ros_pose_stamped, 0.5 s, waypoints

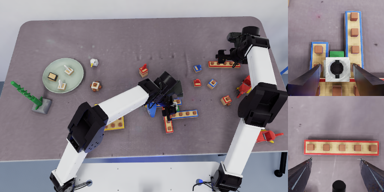R 536 -404 83, 38 0 -93, -2 -100 0, 69. L 316 -131 54, 5 -51 -86, -99 -11 1, 46. Camera 2 5 866, 41 -1 -91, 0 -100 1
right_pose: {position: {x: 0.5360, y: -0.4041, z: 0.0829}, orientation: {x: 0.981, y: -0.010, z: 0.193, w: 0.000}}
right_gripper: {position: 0.0689}
left_pose: {position: {x: 0.3160, y: -0.1307, z: 0.0539}, orientation: {x: 0.719, y: -0.641, z: 0.197, w: 0.183}}
left_gripper: {position: 0.0465}

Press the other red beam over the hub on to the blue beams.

right_pose: {position: {x: 0.5556, y: -0.4015, z: 0.0344}, orientation: {x: 0.981, y: -0.004, z: 0.193, w: -0.002}}
right_gripper: {position: 0.0690}
left_pose: {position: {x: 0.3162, y: -0.1318, z: 0.0552}, orientation: {x: 0.719, y: -0.641, z: 0.197, w: 0.183}}
left_gripper: {position: 0.0468}
